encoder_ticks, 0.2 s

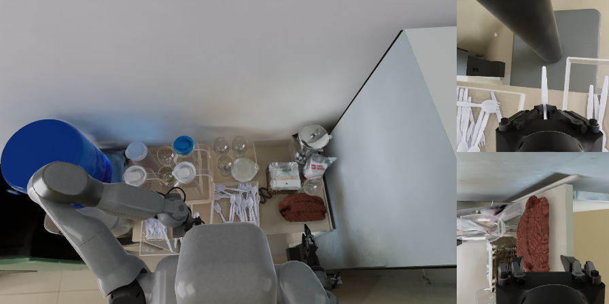R joints 23 -68 -127 130 124 2 -24, 178 -362 53, 89 -3 -46, -46 1 -89, 64. L joints 118 62 -63 -137 -2 3 31, 208 80 69, -11 -20 -97, -7 98 -19, 7. Camera 34 -48 1280, 39 -2 -92, -6 -100 -1
2312,1278,599,3531,3464,2074,1778,64,3392,2755,1331,493,2020,2080,2405,7

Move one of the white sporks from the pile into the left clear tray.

2312,1278,599,3531,3464,2074,1778,63,3363,2734,1429,527,2143,1972,2382,0
